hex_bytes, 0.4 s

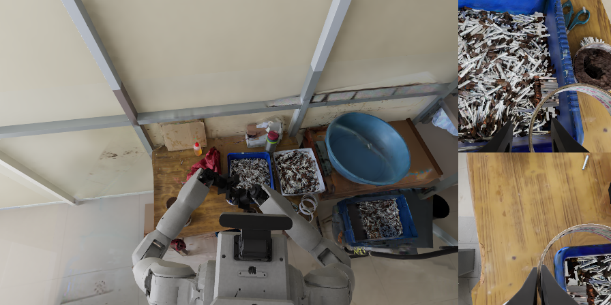R 25 1293 422, -54 84 3, 5 0 100, 3. L 26 1296 501, 67 74 -3, -4 -1 -100, 31. Camera 1432, 0 87 49, 100 0 0

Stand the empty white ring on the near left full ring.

7FC8017FF800800800FFF7E97E27CD8127F380BFFF
